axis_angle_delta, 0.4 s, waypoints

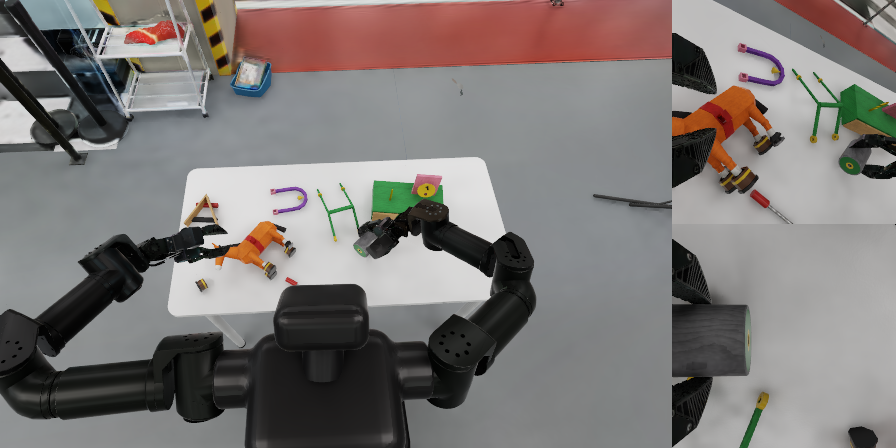R 486 -144 47, 15 41 -90, 65 64 40, 64. L 423 294 230, 45 -57 -69, -89 -26 -37, 33. Camera -96 -15 1280, 47 -2 -88, -3 -100 0

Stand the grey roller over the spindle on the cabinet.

right position: 0.2 -0.7 5.1; rotation: 0.44 -0.89 -0.08 0.9; gripper: 2.2
left rotation: 0.52 -0.40 0.75 0.1; gripper: 3.4
